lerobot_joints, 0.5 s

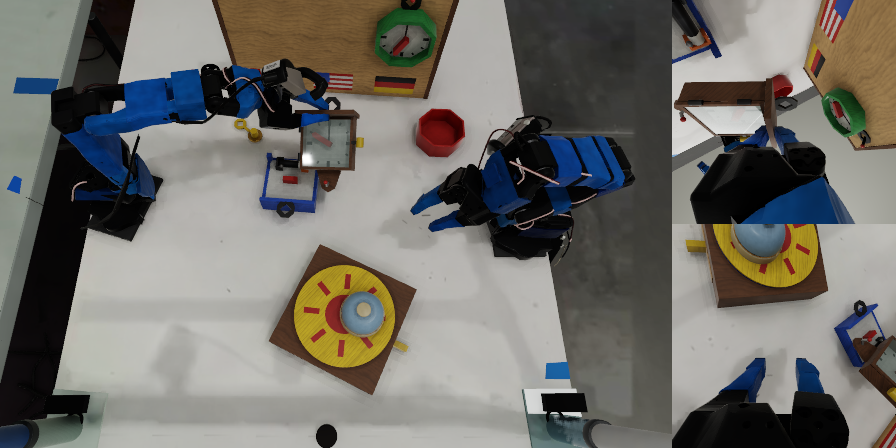R joints -11 -64 44 75 -41, -38 -153 121, -15 54 -83, 50 76 41, 25. L joints -32 -2 9 23 60, 113 2 149, 29 -82 -50, 88 2 47, 6. Camera -258 -45 623, 37 2 -93, 7 -100 0
{"right_j1.pos": -11.3, "right_j2.pos": -63.8, "right_j3.pos": 44.2, "right_j4.pos": 75.4, "right_j5.pos": -41.0, "right_grip.pos": 22, "left_j1.pos": -32.4, "left_j2.pos": -1.7, "left_j3.pos": 8.8, "left_j4.pos": 22.8, "left_j5.pos": 60.2, "left_grip.pos": 5}

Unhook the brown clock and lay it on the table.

{"right_j1.pos": -11.3, "right_j2.pos": -63.8, "right_j3.pos": 44.2, "right_j4.pos": 75.4, "right_j5.pos": -41.0, "right_grip.pos": 22, "left_j1.pos": -21.1, "left_j2.pos": 39.6, "left_j3.pos": -29.8, "left_j4.pos": 36.5, "left_j5.pos": 90.4, "left_grip.pos": 0}
